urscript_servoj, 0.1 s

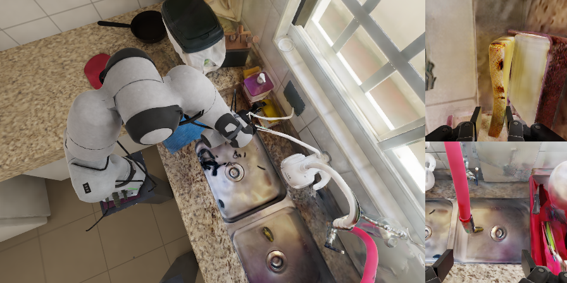R joints -4 -63 -7 -161 -1 127 -9, 355 -330 394, 49 2 -87, 1 -100 -2, 88. L joints 1 33 0 -126 162 129 -82, 686 339 71, 91 25 -31, -31 -5 -95, 34. Camera 296 9 978, 11 27 -95, 92 -39 0
servoj([-0.0635, -1.1013, -0.1295, -2.8067, -0.0200, 2.2116, -0.1580]) # right
rq_move(1) # right
servoj([0.0148, 0.5755, -0.0002, -2.1936, 2.8238, 2.2429, -1.4336]) # left
rq_move(158) # left

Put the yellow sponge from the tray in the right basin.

servoj([-0.0075, 0.6079, 0.0144, -2.1627, 2.8263, 2.2422, -1.4736]) # left
rq_move(156) # left
